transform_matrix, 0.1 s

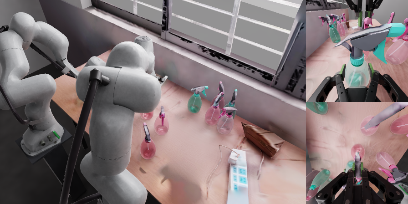R 462 6 183, 1 0 -100, -95 -30 -1, 18. L 475 120 82, 13 -93 -34, -99 -13 -1, 72. Camera -140 -617 1049, 50 47 -73, 69 -73 0
right matrix: 0.305 -0.952 0.008 0.462 -0.952 -0.305 -0.002 0.006 0.005 -0.007 -1.000 0.183; gripper: 0.018
left matrix: 0.040 -0.991 0.127 0.475 -0.341 -0.133 -0.931 0.120 0.939 -0.006 -0.343 0.082; gripper: 0.072

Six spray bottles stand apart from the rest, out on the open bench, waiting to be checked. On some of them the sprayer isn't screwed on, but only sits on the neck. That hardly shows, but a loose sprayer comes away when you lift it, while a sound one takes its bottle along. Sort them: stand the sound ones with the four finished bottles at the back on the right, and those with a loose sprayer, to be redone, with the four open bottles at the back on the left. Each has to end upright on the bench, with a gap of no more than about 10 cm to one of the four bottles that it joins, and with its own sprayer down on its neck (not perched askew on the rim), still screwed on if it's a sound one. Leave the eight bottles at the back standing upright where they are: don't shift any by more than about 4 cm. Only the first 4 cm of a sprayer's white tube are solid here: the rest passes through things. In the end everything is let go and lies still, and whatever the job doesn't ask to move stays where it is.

right matrix: 0.307 -0.952 -0.003 0.461 -0.952 -0.307 0.002 0.010 -0.003 0.003 -1.000 0.201; gripper: 0.000
left matrix: 0.045 -0.991 0.122 0.472 -0.341 -0.130 -0.931 0.121 0.939 0.000 -0.344 0.110; gripper: 0.031
